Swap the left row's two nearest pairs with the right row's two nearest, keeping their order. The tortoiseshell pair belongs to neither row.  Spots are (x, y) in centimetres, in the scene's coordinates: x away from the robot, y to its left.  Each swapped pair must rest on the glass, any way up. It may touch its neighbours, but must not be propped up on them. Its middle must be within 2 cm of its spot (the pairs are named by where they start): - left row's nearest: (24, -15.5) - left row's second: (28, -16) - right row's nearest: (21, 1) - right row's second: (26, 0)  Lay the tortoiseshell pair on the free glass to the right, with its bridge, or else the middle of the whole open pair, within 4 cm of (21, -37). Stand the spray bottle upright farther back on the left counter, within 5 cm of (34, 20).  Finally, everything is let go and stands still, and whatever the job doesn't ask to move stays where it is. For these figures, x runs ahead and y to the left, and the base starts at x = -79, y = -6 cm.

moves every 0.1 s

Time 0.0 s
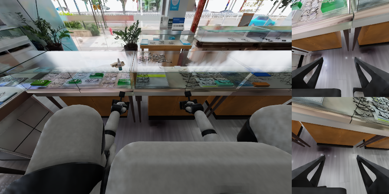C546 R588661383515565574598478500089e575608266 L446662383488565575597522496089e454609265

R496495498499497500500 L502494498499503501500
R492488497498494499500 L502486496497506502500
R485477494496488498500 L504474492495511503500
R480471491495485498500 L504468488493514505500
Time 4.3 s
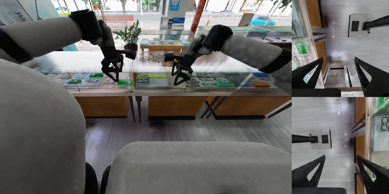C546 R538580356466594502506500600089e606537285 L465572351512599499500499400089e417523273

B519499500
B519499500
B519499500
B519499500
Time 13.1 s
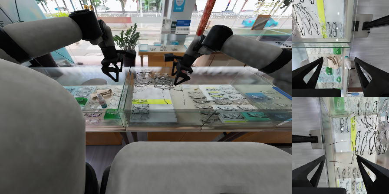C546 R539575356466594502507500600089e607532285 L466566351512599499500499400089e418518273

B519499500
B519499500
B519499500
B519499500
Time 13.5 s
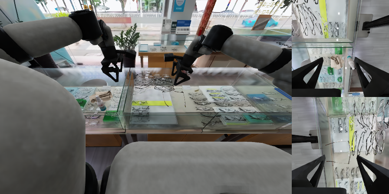C545 R539575357466594502505500600089e609532288 L467567351512599500501499400089e420518272

B519499500
B519499500
B519498500
B520498500
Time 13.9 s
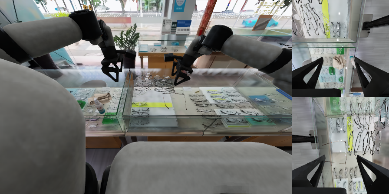C545 R538575362466594502506500600089e606531292 L465566357512599499500499400089e417518279

B515498500
B510499500
hold
hold
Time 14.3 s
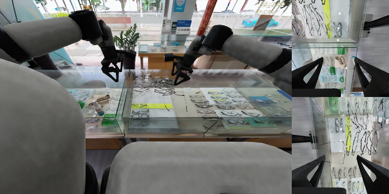C545 R538575359466594502505500600089e607532289 L465567353512599500501499400089e418518274

hold
hold
R507507500503502500478 L492502493500501498500
R514514500506504499478 L484505487500501497500
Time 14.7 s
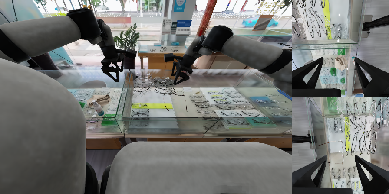C545 R539576359466594506506496600072e608533288 L466566351514599500498500400089e418517272

R522522499508506499460 L471507482500500497489
R525526498509507499460 L467512478498500496489
R524525497508506499472 L469510480499500496495
R520525497507505499489 L469509480499500496493
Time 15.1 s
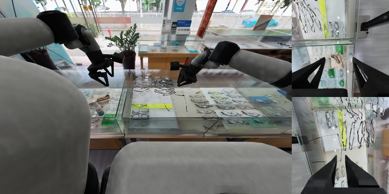C545 R548585360469593521515482597022e614536280 L455569344521598499496500400076e415512259

R519523499507505499500 L469508478499501496493
R518524498507505499500e509499484 L467510477499500496500
R512521499503503500500e505497490 L467512476499500496500
R506518499 L466512476498499496500
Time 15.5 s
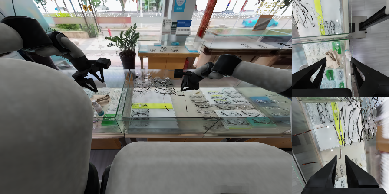C545 R554593360472591530520474595022e617537275 L444571335527596499493501400070e416506248

R503515502 L467510477498499496500
R501512500 L479507486
R500506499 L484510487499499498500
L487512486500501497500
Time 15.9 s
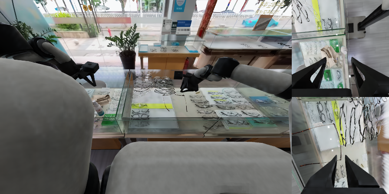C545 R555596360471591529520476595022e617538276 L437573330531595498491501400070e417502243

Re499493500 L485515484498500497500
Re499492500 L485511489499499497500
R501499502 L490509491
R501499502 L495511493
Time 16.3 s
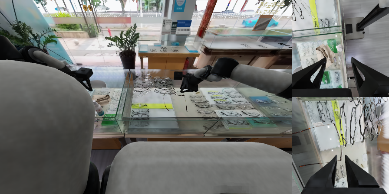C545 R554596360471591529519476595022e617537276 L433577326534594498491501400070e418502241

L498511495
L500511496
L501511496
Re499492500 L501511496
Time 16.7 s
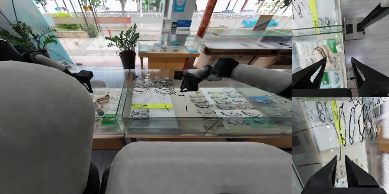C545 R555596360471591530520475595022e617536276 L432579326534594498492501400070e418502241

Re498491500 L502511496
R500498501 L501508497
R500498501 L499506497
L499504497
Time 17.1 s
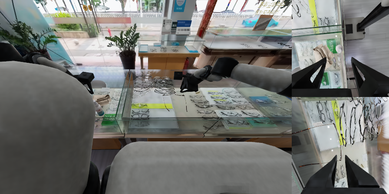C545 R555596360471591529520476595022e617535276 L433581326534594498492501400070e418502241

L499504498
L500504498
L499504497
L499504498
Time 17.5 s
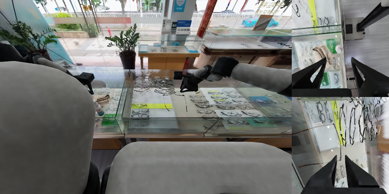C545 R554596360471591530520475595022e617534276 L433581325535594498492501400070e418502241

L500502499
hold
hold
R501508502 L503511500
R501515503 L506521500
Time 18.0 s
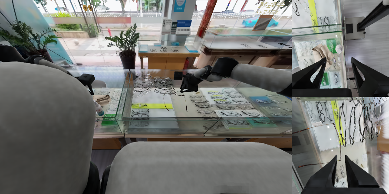C545 R555596361471591530520475595022e617534276 L433582325534594498492501400070e418502241

R502519503 L510532498499499499495
R500519502 L514535499499499499495
R500512502 L510522499499500500492
R499505501 L507516499499500500492
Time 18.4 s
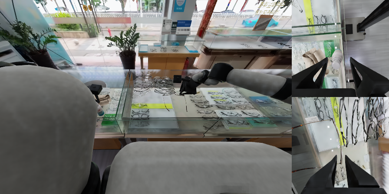C545 R555603362471591529520476595022e616538277 L436595324534594497493500400061e416506245

L505516501500500500494
R500501501501499499495 L506512500500500500492
R500501501501499499495 L504506499499500500492
R500501500500500500492 L500500501500500500492
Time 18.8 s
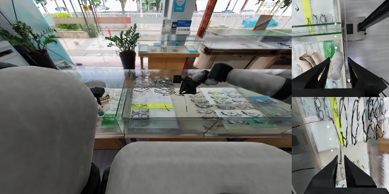C545 R555603362471591530519475595016e616538277 L438598324534594497493500400048e415507246

R499501499500500500493 L499500502500500500492
R500500500500500500494 L500499502500500500492
R499500500500500500495 L501500501500500500492
R499500500500500500495 L500500501500500500492
